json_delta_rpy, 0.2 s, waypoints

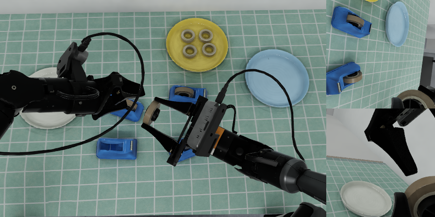R 219 -8 241, 49 87 -2, 83 -46 31, 51. L 246 44 273, 24 -77 -59, 8 -59 81, 55. Camera -1 0 858, 35 -3 -93, -3 -100 3

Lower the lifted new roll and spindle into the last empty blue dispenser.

{"right": {"position": {"x": 17.1, "y": 15.3, "z": -4.5}, "rotation": {"roll": 1.0, "pitch": -0.8, "yaw": -2.0}, "grip": 0.44}, "left": {"position": {"x": -0.9, "y": 10.3, "z": 8.1}, "rotation": {"roll": 7.5, "pitch": -8.9, "yaw": -6.2}, "grip": 0.56}}
